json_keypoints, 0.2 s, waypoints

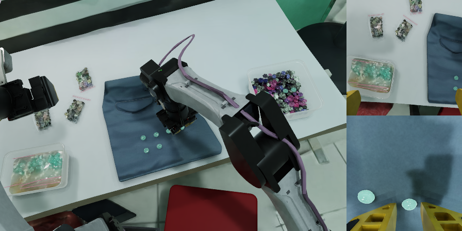R 317 79 34, -1 -2 -100, 59 -80 1, 23. L 239 372 304, 43 19 -88, 38 -92 -1, 94. Camera 3 -3 725, 45 14 -88, 6 -99 -12
{"right": {"points": [318.9, 81.2, 153.6, 304.3, 96.5, 33.5, 330.0, 61.6, 33.7]}, "left": {"points": [187.1, 350.0, 410.1, 260.6, 319.4, 303.7, 217.0, 425.1, 304.6]}}

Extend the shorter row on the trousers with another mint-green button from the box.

{"right": {"points": [326.1, 69.9, 198.8, 311.7, 85.8, 78.7, 337.1, 50.8, 78.9]}, "left": {"points": [187.2, 349.3, 410.2, 261.0, 319.5, 303.7, 216.2, 424.8, 304.7]}}
